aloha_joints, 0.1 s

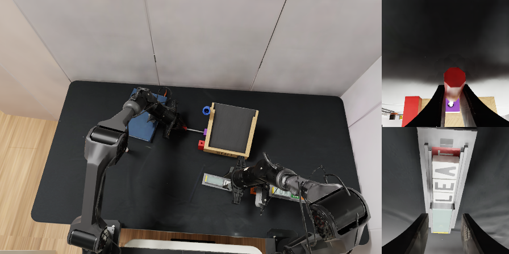R joints 28 97 -34 49 24 83, 213 -109 48, 6 42 -91, -99 14 0, 31. L joints -13 142 -102 -46 61 -68, 433 70 23, -10 -63 -77, 99 -16 0, 14. Camera -15 18 1012, 41 2 -91, 5 -100 1
[-0.221, 2.483, -1.786, -0.802, 1.071, -1.178, 0.14, 0.492, 1.696, -0.601, 0.847, 0.426, 1.443, 0.31]

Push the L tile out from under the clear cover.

[-0.230, 2.481, -1.780, -0.811, 1.060, -1.182, 0.00, 0.490, 1.731, -0.583, 0.954, 0.387, 1.349, 0.32]
